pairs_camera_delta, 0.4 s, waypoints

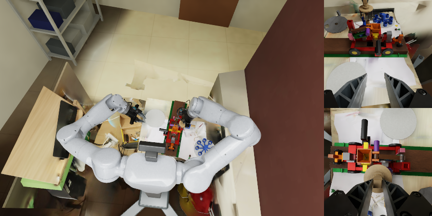R 145 93 1264, -25 41 87, 18 -87 46, 13. L -123 83 1277, 68 46 57, -19 86 -47, 28. Camera 1355, 2 -48 -88

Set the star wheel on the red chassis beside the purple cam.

R: position x=-1 y=+3 z=+6 rotation rx=+0.1 ry=-0.1 rz=-0.1 grip=-13 | L: position x=+0 y=+0 z=+0 rotation rx=+0.1 ry=+0.0 rz=+0.0 grip=+1
